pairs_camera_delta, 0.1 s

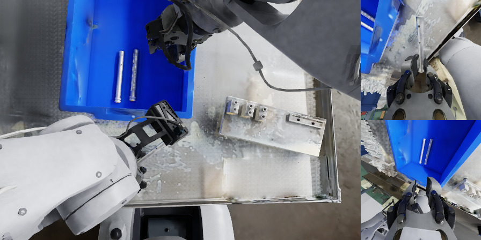R -36 -125 483, -49 13 86, 86 -9 50, 25. L -87 87 528, 5 13 99, 60 79 -13, 10. Camera 694, 5 -8 -100

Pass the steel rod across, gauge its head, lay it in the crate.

R: position x=+16 y=+14 z=-10 rotation rx=-0.6 ry=-1.9 rz=-2.9 grip=+1 | L: position x=+5 y=-9 z=-13 rotation rx=-3.1 ry=+4.5 rz=-17.6 grip=-10
